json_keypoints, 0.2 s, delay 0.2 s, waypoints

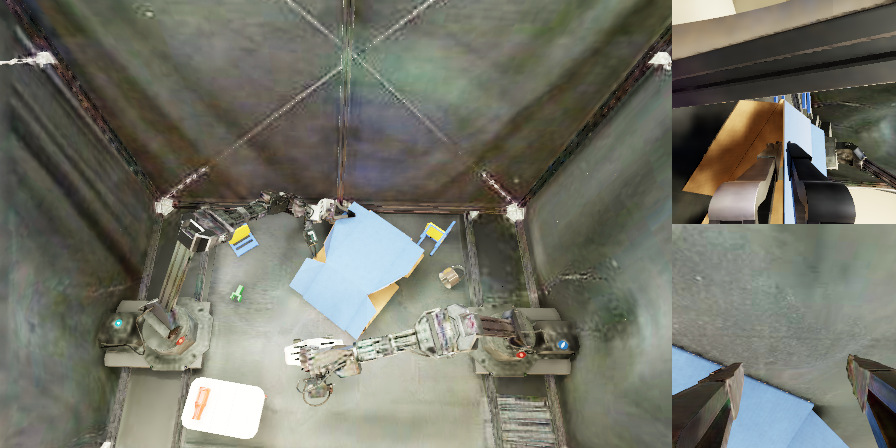R -22 69 56, 34 5 -94, -13 99 1, 52. L 358 -34 100, -7 -95 -29, -22 -27 94, 3. Camera -234 23 1239, 44 -1 -90, 2 -100 1
{"right": {"points": [-63.5, 62.8, 168.5, -17.3, 33.4, 55.7, -26.9, 105.0, 56.3]}, "left": {"points": [366.4, 80.0, 135.4, 355.5, -37.5, 111.0, 360.4, -31.4, 89.8]}}

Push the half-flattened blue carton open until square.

{"right": {"points": [-62.5, 62.5, 167.7, -16.3, 33.2, 55.0, -26.4, 104.7, 55.4]}, "left": {"points": [346.7, 100.1, 145.5, 345.7, -17.5, 119.8, 349.5, -11.7, 101.1]}}
